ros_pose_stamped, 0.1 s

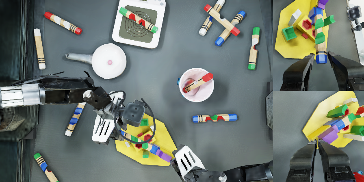R -153 -72 77, 3 48 -87, 83 48 29, 0. L -66 79 96, -53 -36 -76, -85 25 47, 23. Camera 7 -5 863, 7 6 -100, 0 -100 -6
right_pose: {position: {x: -0.1525, y: -0.0721, z: 0.0773}, orientation: {x: -0.458, y: -0.853, z: -0.227, w: 0.105}}
right_gripper: {position: 0.0000}
left_pose: {position: {x: -0.0660, y: 0.0793, z: 0.0963}, orientation: {x: 0.610, y: -0.714, z: -0.037, w: 0.342}}
left_gripper: {position: 0.0232}

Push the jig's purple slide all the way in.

right_pose: {position: {x: -0.1484, y: -0.0692, z: 0.0762}, orientation: {x: -0.462, y: -0.851, z: -0.227, w: 0.102}}
left_pose: {position: {x: -0.0658, y: 0.0784, z: 0.0962}, orientation: {x: 0.610, y: -0.714, z: -0.037, w: 0.342}}
left_gripper: {position: 0.0380}
